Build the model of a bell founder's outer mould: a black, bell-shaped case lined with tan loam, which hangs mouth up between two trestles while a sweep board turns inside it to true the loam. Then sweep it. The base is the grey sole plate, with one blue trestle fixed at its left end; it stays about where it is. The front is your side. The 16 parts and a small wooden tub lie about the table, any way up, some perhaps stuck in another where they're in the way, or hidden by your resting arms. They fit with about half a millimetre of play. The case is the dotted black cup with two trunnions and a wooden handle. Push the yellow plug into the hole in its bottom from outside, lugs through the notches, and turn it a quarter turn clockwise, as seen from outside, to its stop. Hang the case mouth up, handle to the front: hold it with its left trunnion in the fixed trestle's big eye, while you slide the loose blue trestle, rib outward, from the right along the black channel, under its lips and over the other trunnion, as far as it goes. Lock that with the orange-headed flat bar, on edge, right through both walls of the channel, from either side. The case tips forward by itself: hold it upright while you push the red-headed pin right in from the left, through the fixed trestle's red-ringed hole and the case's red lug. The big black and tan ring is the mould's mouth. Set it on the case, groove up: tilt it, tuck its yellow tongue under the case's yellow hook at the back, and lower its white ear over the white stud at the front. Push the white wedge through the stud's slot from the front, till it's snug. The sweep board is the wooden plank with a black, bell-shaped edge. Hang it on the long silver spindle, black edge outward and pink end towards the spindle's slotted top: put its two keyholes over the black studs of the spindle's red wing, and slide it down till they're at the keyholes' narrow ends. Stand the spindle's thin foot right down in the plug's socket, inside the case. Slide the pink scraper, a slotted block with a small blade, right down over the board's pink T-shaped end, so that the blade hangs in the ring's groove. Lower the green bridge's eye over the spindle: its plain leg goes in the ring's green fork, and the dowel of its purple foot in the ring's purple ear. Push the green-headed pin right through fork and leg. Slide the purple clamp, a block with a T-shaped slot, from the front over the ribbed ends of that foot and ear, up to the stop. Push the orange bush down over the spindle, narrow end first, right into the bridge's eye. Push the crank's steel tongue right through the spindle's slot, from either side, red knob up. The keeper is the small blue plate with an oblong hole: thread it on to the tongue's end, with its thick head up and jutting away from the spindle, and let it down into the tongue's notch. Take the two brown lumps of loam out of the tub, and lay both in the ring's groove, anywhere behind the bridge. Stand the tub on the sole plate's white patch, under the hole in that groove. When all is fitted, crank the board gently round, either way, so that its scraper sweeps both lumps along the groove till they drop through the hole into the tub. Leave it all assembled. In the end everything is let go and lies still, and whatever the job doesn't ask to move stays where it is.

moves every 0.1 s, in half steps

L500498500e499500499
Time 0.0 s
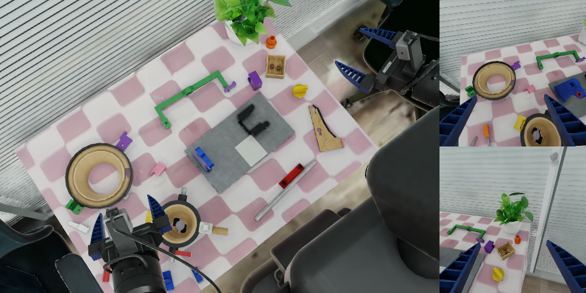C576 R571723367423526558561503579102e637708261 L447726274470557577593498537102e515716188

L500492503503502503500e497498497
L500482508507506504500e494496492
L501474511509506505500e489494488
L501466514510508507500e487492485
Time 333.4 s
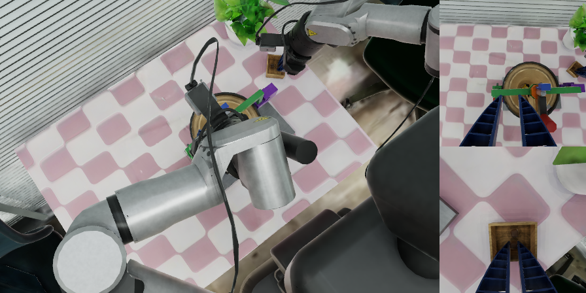C576 R540782381474597503510500600011e603678347 L490708312469585543577496563024e458637249

R500500500499500501490
R500500500500500500490
hold
hold
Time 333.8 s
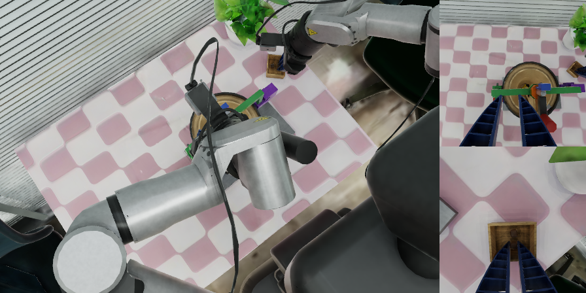C576 R540782381474597503510500600010e604678347 L490708312469585543577496563024e458637248

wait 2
R499494499 L488500492496500499500
R499486499 L478500483494500497500
R496460496500494500490 L457498470493500493500
R493442493500486500490 L446500459488500492500
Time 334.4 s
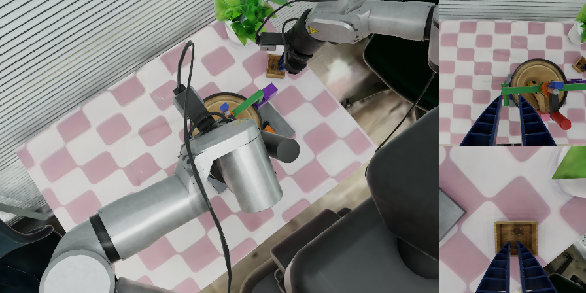C576 R540777380475597501506500600010e605675348 L484708307472588539578498562024e455636241

R476418481501466501490 L450500466490498493500
R464402468501452501490 L465500476494498495500
R453392460503444503490 L482500490
R451390459503440503490 L494500497
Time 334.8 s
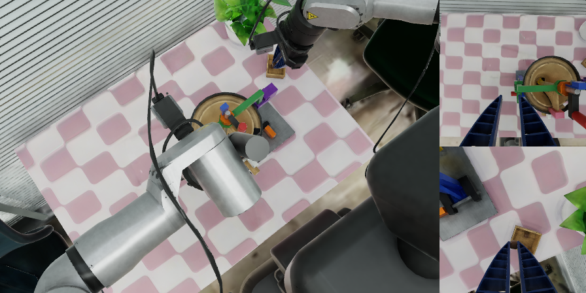C576 R533758372476597493470500595010e604667351 L478709303474590535578498563024e453635232

R447400452501438501490
R444412449501438501490
R439424439500438503490
R436430439500438503490
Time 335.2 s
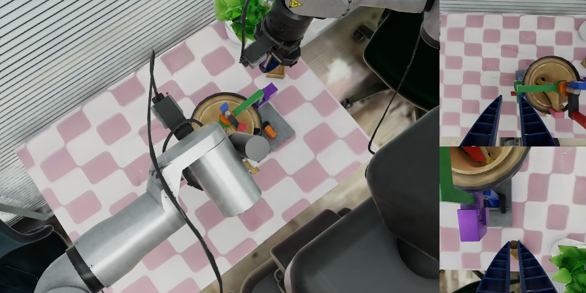C576 R523741361482597483430499572010e595660351 L478709303474590535578498563024e453635232

R431446433501440501490e424462488
R425458424501440501490e414462482
R434486435503448500490
R443506443501460501490
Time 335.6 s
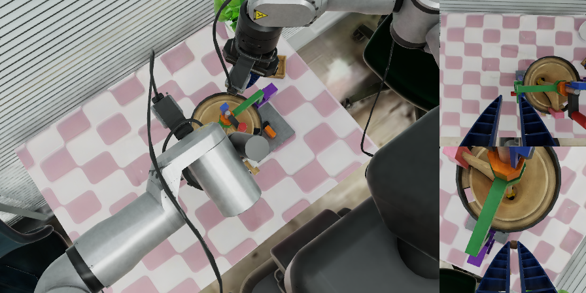C576 R509735346489597478408498538010e580655348 L478708303474590535577498563024e452635232

R469516466500478500490
R488516486500492500490e478490491
R499510501e493486499
R502502507
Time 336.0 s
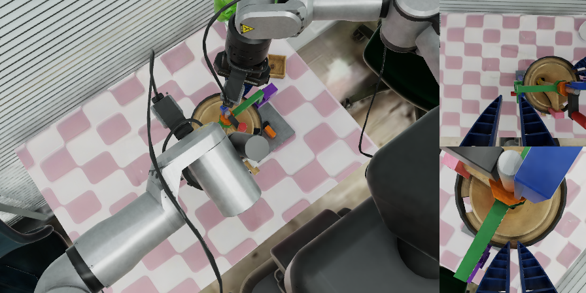C576 R507738343491597477405498531010e575655346 L478708303474590535577498563024e452635232

R499498504
hold
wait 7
R503504500
R506510497499500499490
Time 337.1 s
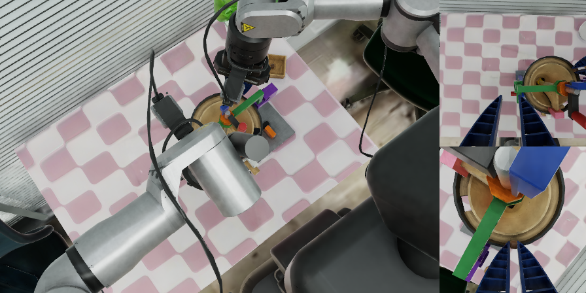C576 R507738343490597477405498532010e576654346 L478708303474590535577498563024e452635232

R506514497
R503516497
R500514497e493492496
R501512499e491488498
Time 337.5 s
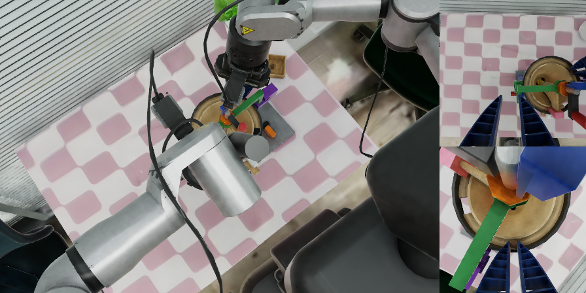C576 R507741342490597476405499532010e575655345 L478708303474590535577498563024e452635232

R502504504
hold
hold
hold
R500502500500500500514
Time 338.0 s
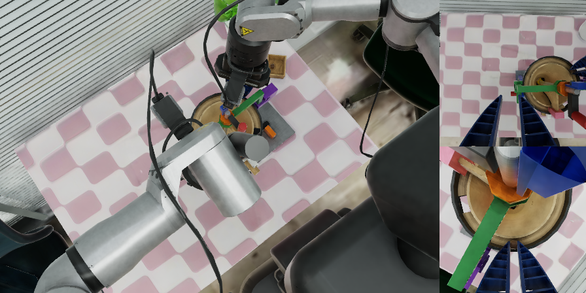C576 R507741343491597477405499532011e575654345 L478708303474590535577498563024e452635232

R500502500500500500508
R501502501500500500505
hold
hold
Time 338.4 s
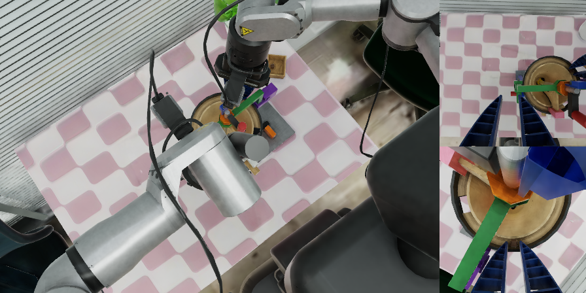C576 R507741343491597477405498532018e575653345 L478708303474590535577498563024e452635232

hold
R503490503
R503480506
R505460510
R503446511
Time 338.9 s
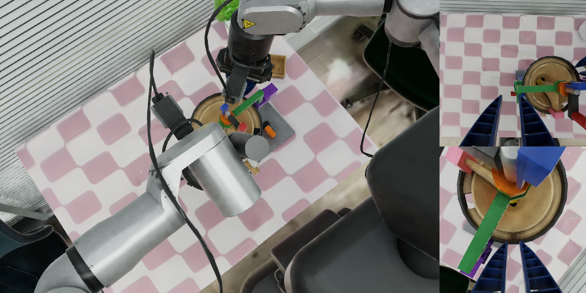C576 R508736344491597477405499532018e576651346 L478708303474590535577498563024e452635232

R500462506e499470499
R497486500e496482499
hold
hold
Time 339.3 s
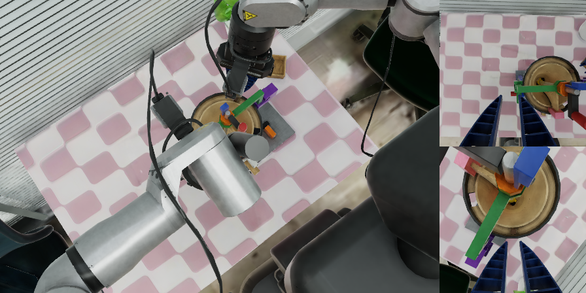C576 R508733345491597477405499532018e577648346 L478708303474590535577498563024e452635232

hold
hold
R513498512499510501511
R527498527497520503511
R552508555495540506507
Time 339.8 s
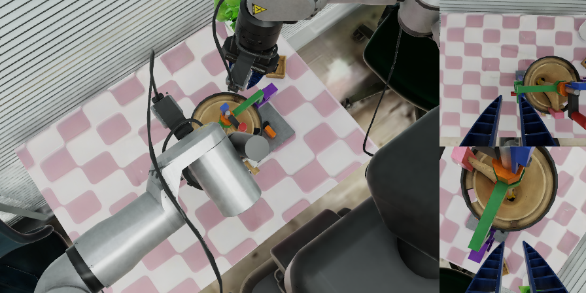C576 R511733349486596477410497543028e582648348 L478708303474590535577498563024e452635232

R569518570492554509500
R576538574491562510500
R570554563491564510500
R568570556489564509500
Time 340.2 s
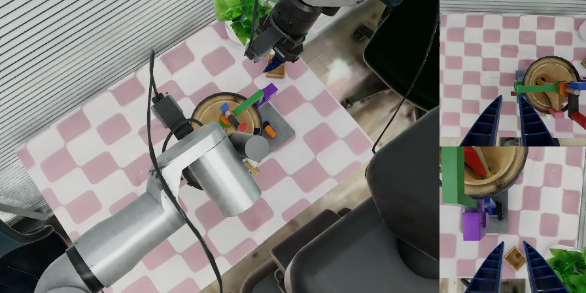C576 R524740364468593482438494578029e602650352 L478708303474590535577498563024e452635232

R565574556489564509500
R561588552489564509500
R558600549492562509500
R554606541490560508500
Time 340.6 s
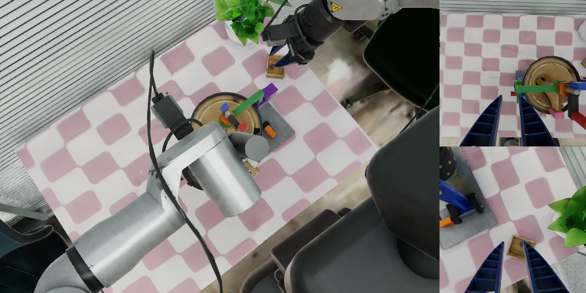C576 R534758375454589494480496598029e613657352 L478708303474590535577498563024e452635232

R554606541490560508500
R541582529492544506500
R528558514494528503500
R510526509499514501500
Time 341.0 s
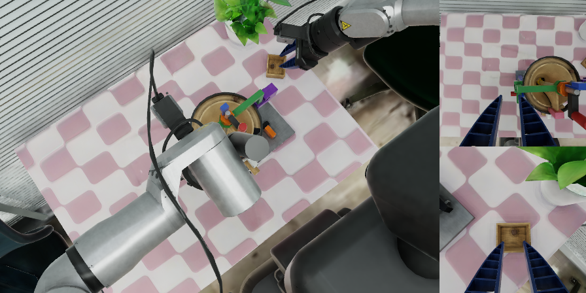C576 R540772381450587504509500600029e616665350 L478708303474590535577498563024e452635232

R506510500
hold
hold
hold
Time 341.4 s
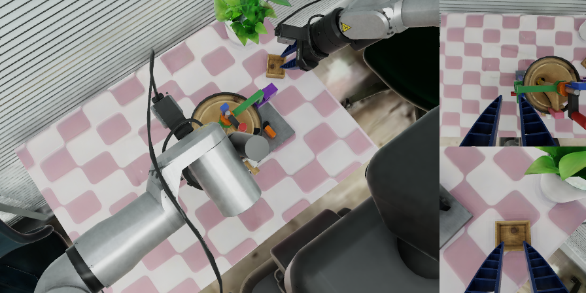C576 R541772381451587504509500600029e616666350 L478708303474590535577498563024e452635232

R489518503500500500490
R479536505500500500490
R480538501499502501494
R484532499
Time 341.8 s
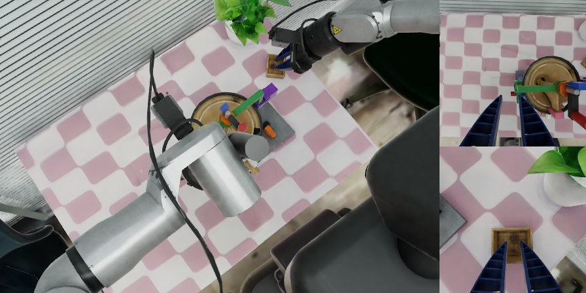C576 R537778382450587505509500600019e612671349 L478708303474590535577498563024e452635232

R487524502
R489520501
R494514500
R497510497
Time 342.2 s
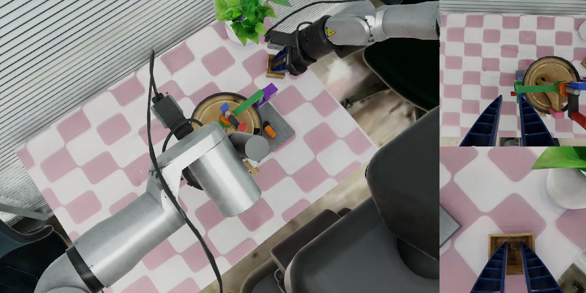C576 R535782382450586505510500600019e609674348 L478708303474590535577498563024e452635232

R499504499500500500481
R500502500499500499481
R501502499499500499490
R501502499500500500490
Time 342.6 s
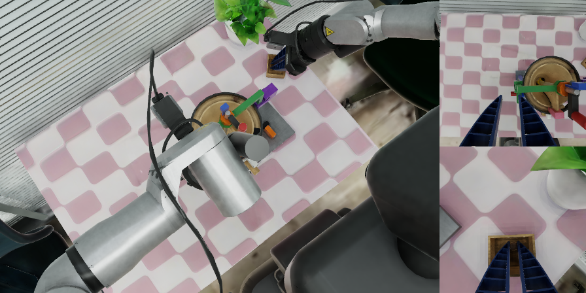C576 R535782382450587505510500600011e609675348 L478708303474590535577498563024e452635232

R501502499500500500490
hold
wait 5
R501494499
R501486499
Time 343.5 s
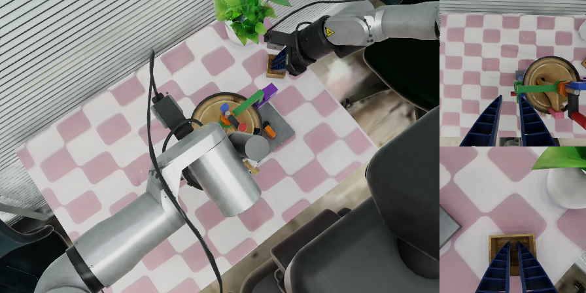C576 R535781382450587504510501600011e610674348 L478708303474590535577498563024e452635232

R503464497500496500490
R501446496501492501490
R518452468501478501490
R532466440501466501490
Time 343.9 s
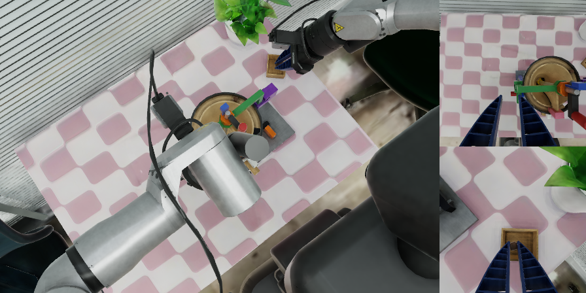C576 R538774377450587499498500600011e615667350 L478708303474590535577498563024e452635232

R551482414500462500490
R559492402500460500490
R563498395499458501490
R561498396499458501490
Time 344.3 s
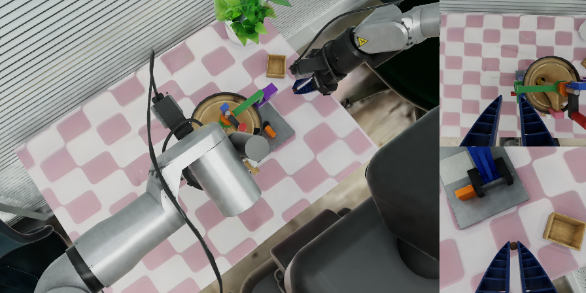C576 R551772357452587484468499595011e626663348 L478708303474590535577498563024e452635232

R537498393499458499490
R514498392500458500490
R477494388499456501490
R456496390499456501490
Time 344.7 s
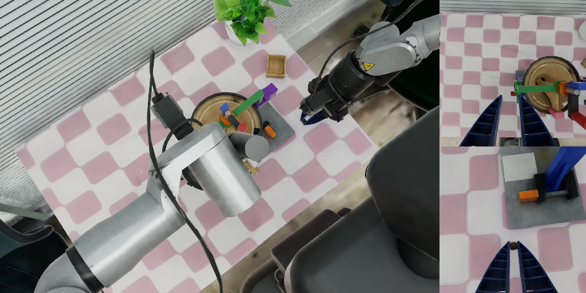C576 R552773335460587471441500581011e626663348 L478708303474590535577498563024e452635232

R438494387500456503490
R440496384499456501490
R447506398499456501490
R455518416500458503490
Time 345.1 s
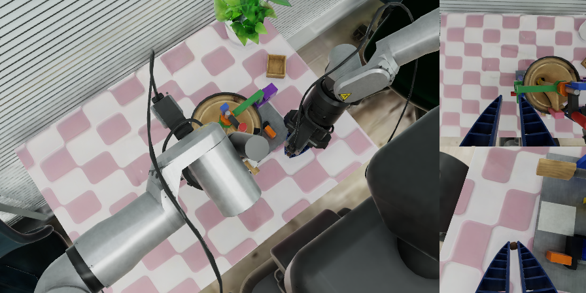C576 R542774313471586459419500558011e613668350 L478708303474590535577498563024e452635232

R472526453501472501490
R485528478500482500490
R494518497500492500490
R496506499
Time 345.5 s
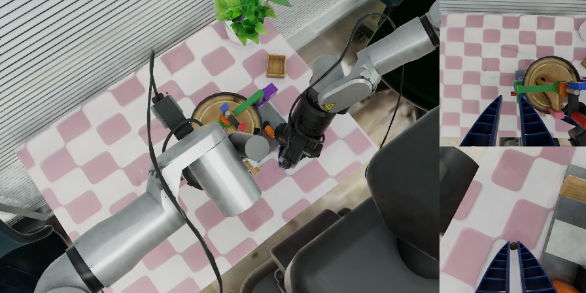C576 R540778308476587456413500549011e606672349 L478708303474590535577498563024e452635232

R496498502
R496498502
R496498502
R494498500
R494498500
R496498502
R496498502
R496498502
R494498500
R494498500
R496498502
R496498502
R496498502
R496498502
R496498502
R496498502
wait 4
R500510497
R501520496
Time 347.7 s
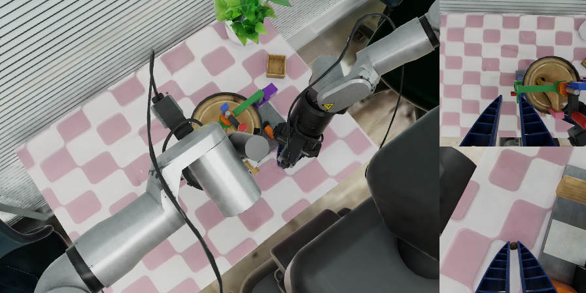C576 R539779308475586456413500549011e605673349 L478708303474590535577498563024e452635232

R504522496
R506520497
R504514498
R504512498
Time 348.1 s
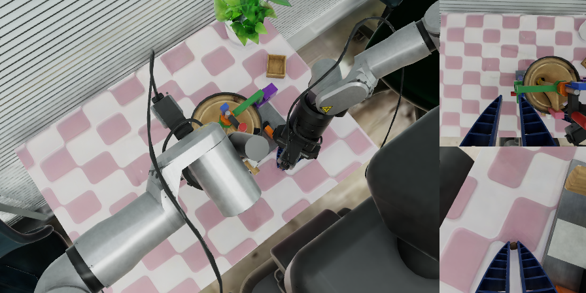C576 R539782308475586456413500549011e605675348 L478708303474590535577498563024e452635232

R503508497
R503504497
R503502497
R504502498
R504502498
R504502498
R503502497
R503502497
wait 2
R501502499500500500514
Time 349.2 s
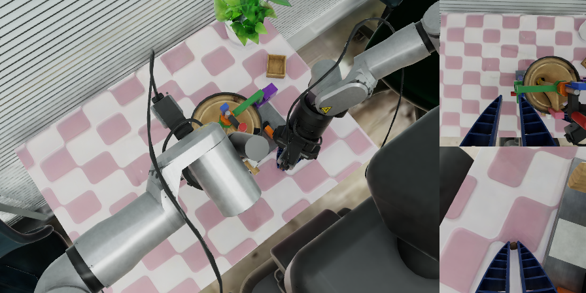C576 R539783308475586456413500549012e605675348 L478708303474590535577498563024e452635232

R501502499500500500511
R501500499500500500508
hold
hold
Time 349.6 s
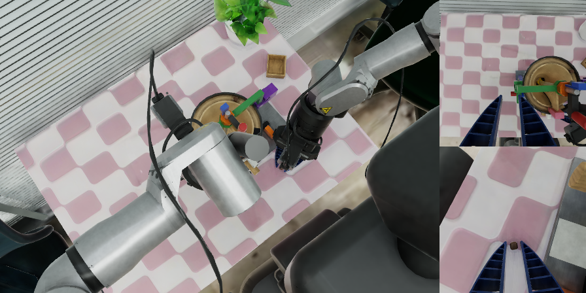C576 R539783308475586456413500549021e605675348 L478708303474590535577498563024e452635232

hold
R505488507
R508476512
R513454525
R514438532
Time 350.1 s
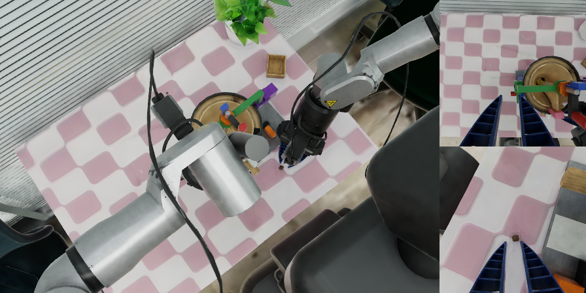C576 R542777311475586456413500549021e608671349 L478708303474590535577498563024e452635232

R507458525
R499486510
hold
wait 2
R500498497507498495509
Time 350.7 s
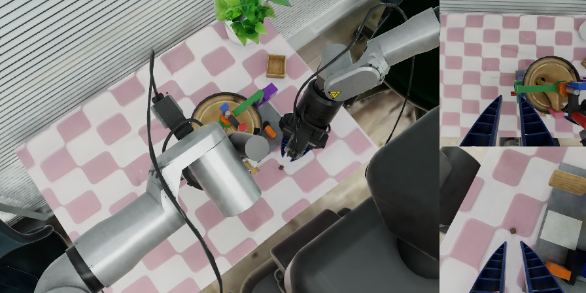C576 R542773313476587457413500549022e609668350 L478708303474590535577498563024e452635232

R498498496514500491509
R492494485529498483505
R492492482541496478500
R487486475546494476500
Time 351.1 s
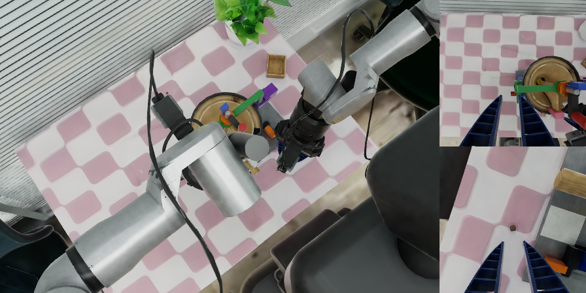C576 R542773312488597479414501551029e597664350 L478708303474590535577498563024e452635232

R486486474546494476500
R486490479533494484500e414520470
R489494485521494489500e446522476
R495500493508500494500
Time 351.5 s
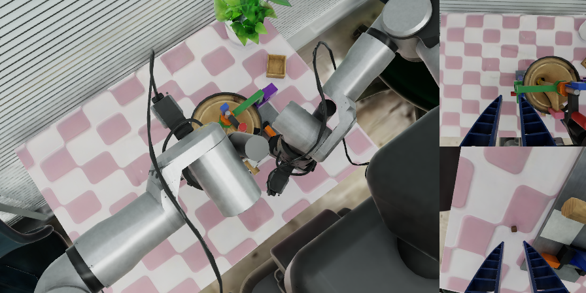C576 R540771309500600500413500549029e581667346 L478708303474590535577498563024e452635232

R496500496
hold
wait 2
R499508501500486500500
R497518503500474500500
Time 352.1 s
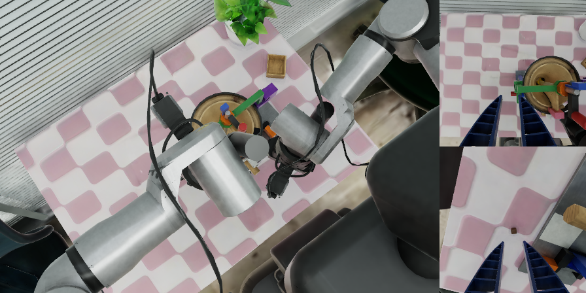C576 R540772309500600500410500543029e580667345 L478708303474590535577498563024e452635232

R497528503501484501500
R499530501
R503534497
R500534497e511538491
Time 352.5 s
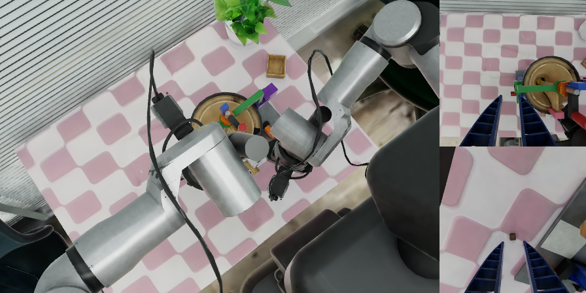C576 R539778309500600501408499539029e579671344 L478708303474590535577498563024e452635232

R501530499e512538492
R500524497
R499516499
R499510499
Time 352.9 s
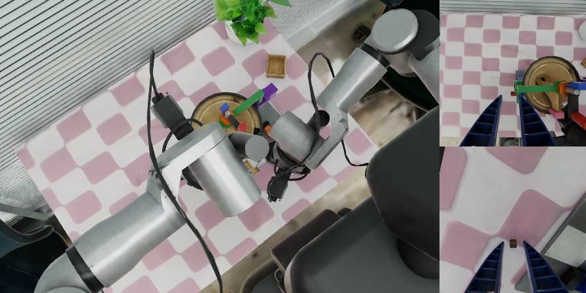C576 R539782309500600501408500539029e580675343 L478708303474590535577498563024e452635232

R500506500500500500471
R500504500500500500471
R499502499500500500484
R499502499500498500491
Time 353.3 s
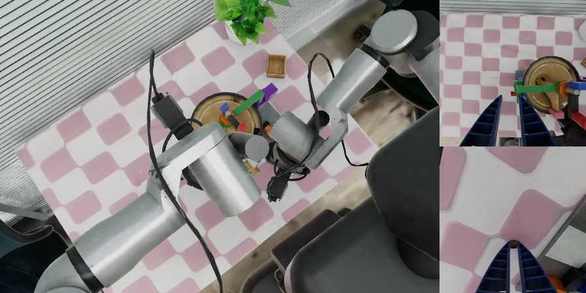C576 R539782309500600501408500539010e580676343 L478708303474590535577498563024e452635232

R499502499500498500491e506508500
R499502499500500500491e507508498
hold
hold
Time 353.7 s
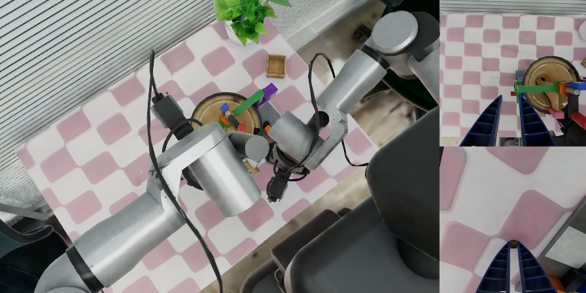C576 R539782309500600501408500539010e581676343 L478708303474590535577498563024e452635232

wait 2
R500494500
R500486500
R500462500499504501491
R499442501499510501491
R497416503500522500491
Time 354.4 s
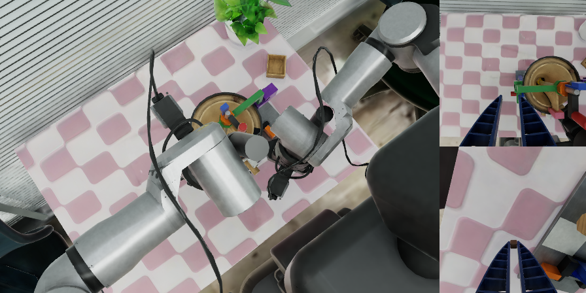C576 R540774308501600500411501545010e582671345 L478708303474590535577498563024e452635232

R496398502500534500491
R492386500500540503491
R493382502502542504491e498408517
R493380502502544504491e495394512
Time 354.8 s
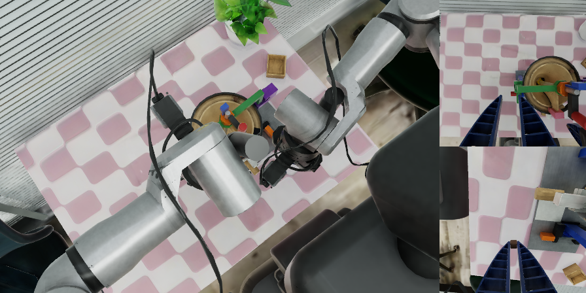C576 R540751308501600499430502571010e583658348 L478708303474590535577498563024e452635232

R490378508503542503491
R492378506503542503491
R492380506503544503491
R486400522502544504491e518404492
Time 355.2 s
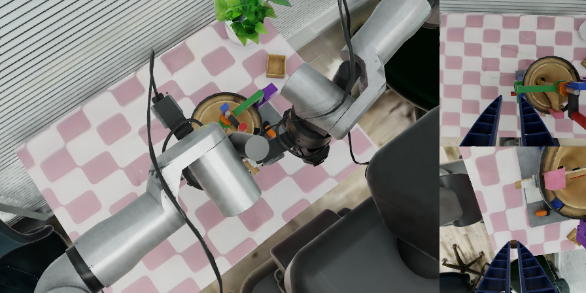C576 R540728308501600499457502590010e585642349 L478708303474590535577498563024e452635232

R478420539502546504491e522408488
R464452578504552501491
R454478596501552501491
R456494606501554501491
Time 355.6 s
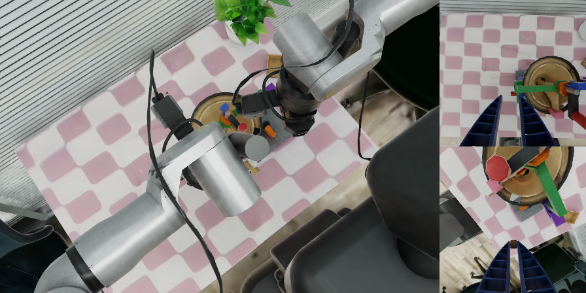C576 R533719323499600500491500600010e588632348 L478708303474590535577498563024e452635232

R456500606500554500491e493484493
R442502585500554500491e465482485
R424498569503554500491
R404498529501552501491
